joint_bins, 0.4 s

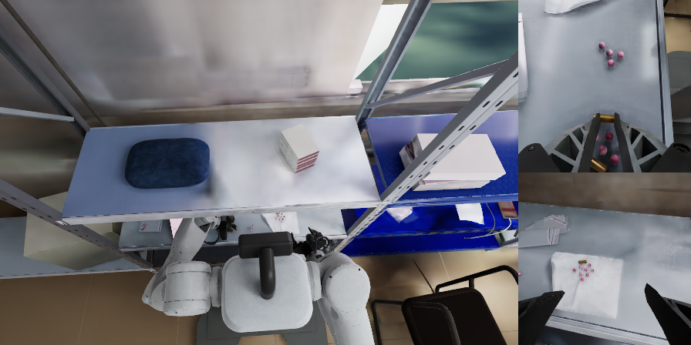R joints -152 -79 93 -131 4 14 6, 249 -184 134, 80 16 -58, 19 -98 -1, 82. L joints 90 -60 -67 -90 26 15 -67, 318 113 17, 4 -50 -87, -100 -9 0, 18. Camera -80 22 1329, 47 -3 -88, -6 -100 0

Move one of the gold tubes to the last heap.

128 128 128 128 128 128 128 255 129 131 126 120 127 133 124 0
